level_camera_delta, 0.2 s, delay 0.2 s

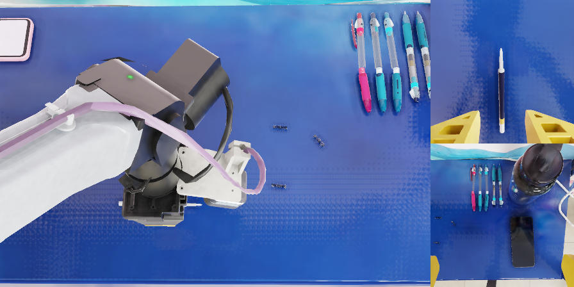R 277 401 259, 1 88 47, 100 -1 -1, 93. L -79 665 199, 1 100 -1, -2 -1 -100, 31. Camera 714, -3 93 37, 100 3 0

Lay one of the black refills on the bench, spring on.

L500507499500500500499
